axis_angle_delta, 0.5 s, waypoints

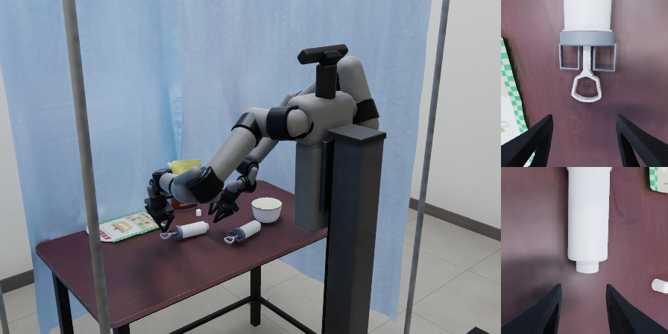R 379 138 67, 43 37 -82, 90 -9 42, 37. L 414 333 81, 20 -15 -97, -97 10 -22, 54. Camera -1088 1148 907, 73 -59 -34, -63 -78 0

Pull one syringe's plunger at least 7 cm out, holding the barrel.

right position: 0.6 0.2 -0.9; rotation: -0.86 -0.30 0.41 0.4; gripper: 3.9
left position: 0.1 -0.1 -1.1; rotation: -0.31 0.76 0.57 0.2; gripper: 5.5
